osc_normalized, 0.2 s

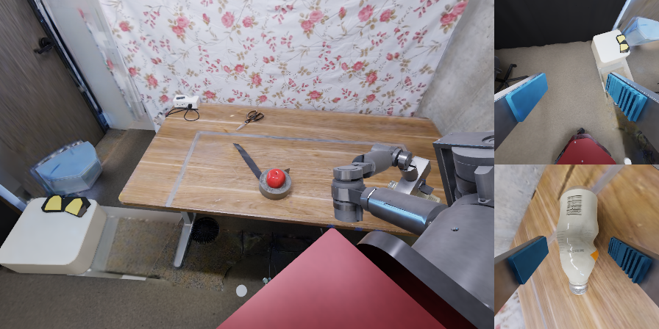R 63 -861 86, -23 -59 -77, -19 81 -56, 74. L 477 456 159, 49 39 -78, 62 -79 0, 73. Base. Head -38 48. Camera 44 -49 804, 53 -41 -74, -61 -79 0

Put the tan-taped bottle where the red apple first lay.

[0.028, 0.149, 0.237, 0.004, -0.004, -0.006, -1.00, 0.000, 0.000, 0.000, 0.000, 0.000, 0.000, -1.00, 0.000, 0.000, 0.000, 0.000, 0.000]
